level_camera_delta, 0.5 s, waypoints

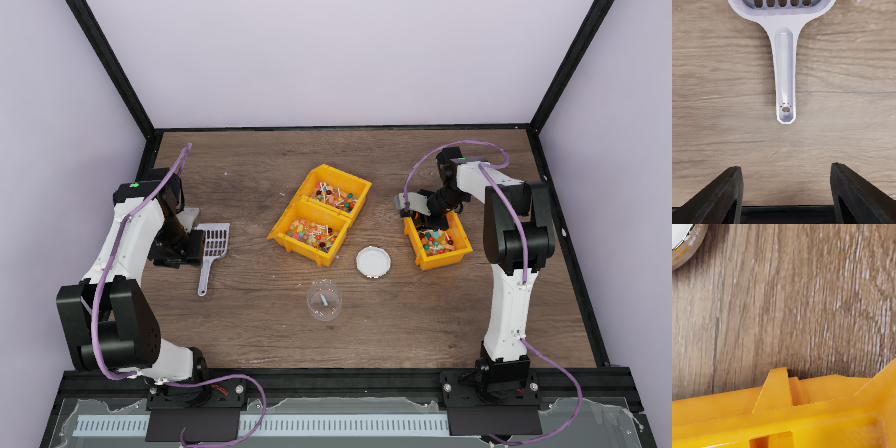R 188 941 563, -46 89 -2, -8 -2 100, 16. L -330 831 405, 0 100 -2, 100 0 1, 45. Camera 965, -1 86 52, 100 1 0

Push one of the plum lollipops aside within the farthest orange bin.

R501494499499499500484 L500500500
